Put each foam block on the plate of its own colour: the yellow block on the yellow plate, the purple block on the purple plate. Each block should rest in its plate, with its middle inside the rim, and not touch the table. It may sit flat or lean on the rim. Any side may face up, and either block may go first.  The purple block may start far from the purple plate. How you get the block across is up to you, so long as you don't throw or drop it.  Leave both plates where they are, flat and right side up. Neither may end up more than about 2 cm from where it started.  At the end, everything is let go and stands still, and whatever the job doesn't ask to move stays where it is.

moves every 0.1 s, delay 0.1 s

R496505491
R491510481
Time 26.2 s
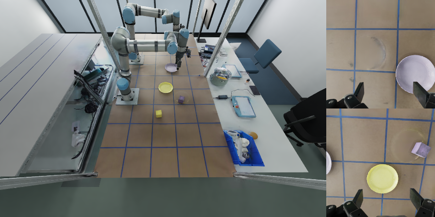C560 R533676474492600499507500400087 L539681605510599510506510401087

R483519462
R475526446500499499500
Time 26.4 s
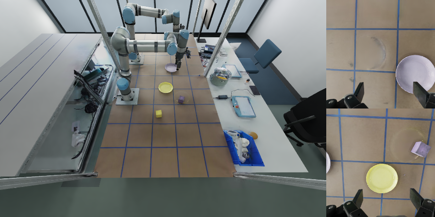C560 R533677472491600499507500400087 L539681605510599510506510401087

R467535430500498498500
R462541419500497498500
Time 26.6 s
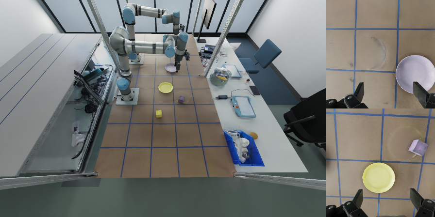C560 R530680466492600499507500400087 L539681605510599510506510401087

R458545411500496497500
R456547407500495497500
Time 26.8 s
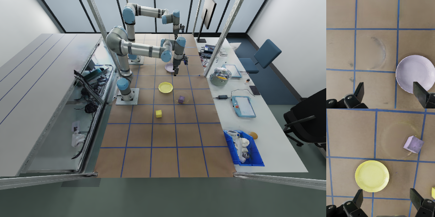C560 R526685457492600499509500400087 L539681605510599510506510401087

R454548405500495497500
R454549405500495497500
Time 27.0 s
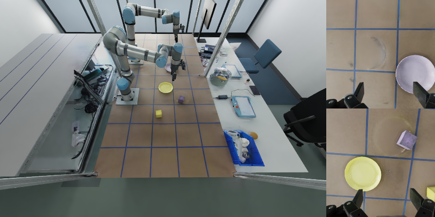C560 R521691446493600499510500401087 L539681605510599510506510401087

R453549404500496497500
R453549404501496497500
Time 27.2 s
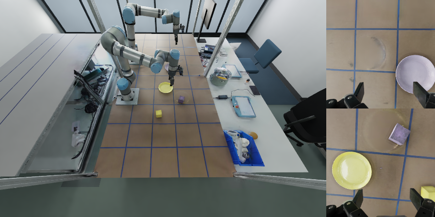C560 R516697434495600499513500401087 L539681605510599510506510401087

R453549404501496497500
R454549405501496497500
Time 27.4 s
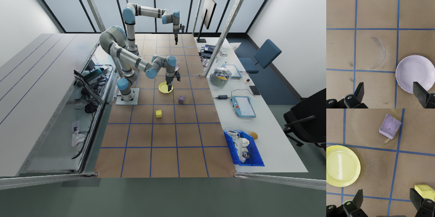C560 R510703422496600499514500401087 L539681605510599510506510401087

R454549405500495497500
R454549406500495497500
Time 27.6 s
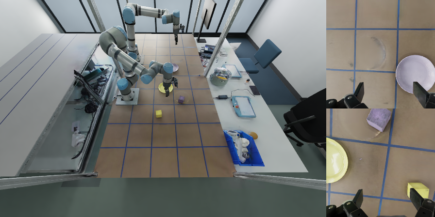C560 R505709411497600500516500401087 L539681605510599510506510401087

R458545413500496497500
R461542420500497498500
